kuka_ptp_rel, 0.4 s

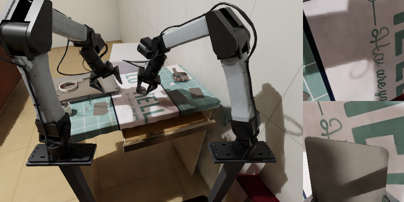R joints 44 117 89 -44 -17 45, 291 42 78, 0 41 -91, 3 -91 -41, 45. L joints -11 97 67 -53 22 -21, 303 183 98, 4 -39 -92, 13 -91 39, 91. Camera -353 16 521, 79 -2 -62, -2 -100 1

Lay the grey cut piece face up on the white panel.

R: PTP_REL {A1 5.05, A2 7.24, A3 9.05, A4 -9.42, A5 7.47, A6 3.75}
R: GRIP(40.5)
L: PTP_REL {A1 -2.26, A2 -1.60, A3 -3.04, A4 -1.21, A5 -10.83, A6 -2.67}
L: GRIP(91.0)
